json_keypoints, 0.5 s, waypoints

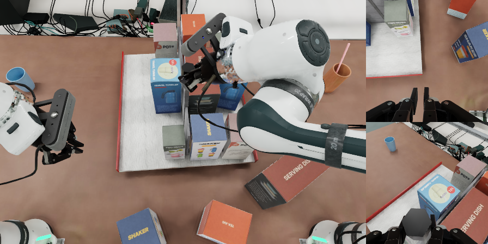R 420 -8 417, 42 51 -75, 77 -63 1, 38. L 224 276 362, 0 -28 -96, -100 -2 0, 14. Camera 23 10 926, 44 -1 -90, 0 -100 2
{"right": {"points": [369.1, -69.5, 506.7, 397.3, 10.2, 416.7, 442.3, -26.5, 417.1]}, "left": {"points": [223.2, 309.2, 476.9, 206.9, 275.6, 361.6, 240.7, 276.3, 361.6]}}

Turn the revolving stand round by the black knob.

{"right": {"points": [399.1, 25.2, 511.6, 426.9, 107.1, 425.1, 465.3, 79.4, 424.2]}, "left": {"points": [223.2, 309.2, 476.8, 206.9, 275.6, 361.5, 240.7, 276.3, 361.5]}}
